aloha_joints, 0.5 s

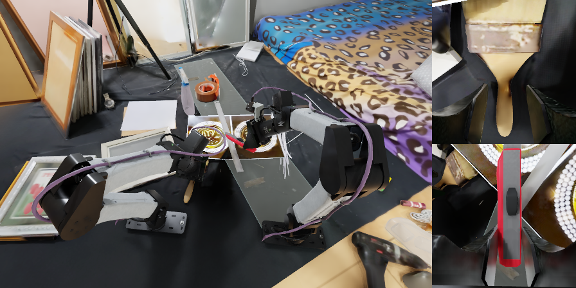R joints 12 89 57 -32 -41 -24, 293 -69 109, 20 71 -68, 75 -55 -36, 28. L joints -35 61 27 -33 -11 -25, 172 131 31, 43 -8 -90, -13 -99 2, 48. Camera -194 10 722, 61 6 -79, 10 -100 0
[-0.605, 1.064, 0.478, -0.571, -0.186, -0.438, 0.55, 0.202, 1.549, 1.000, -0.563, -0.715, -0.421, 0.33]

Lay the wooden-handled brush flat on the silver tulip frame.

[-0.603, 1.081, 0.447, -0.556, -0.185, -0.437, 0.55, 0.202, 1.549, 1.000, -0.563, -0.716, -0.421, 0.00]
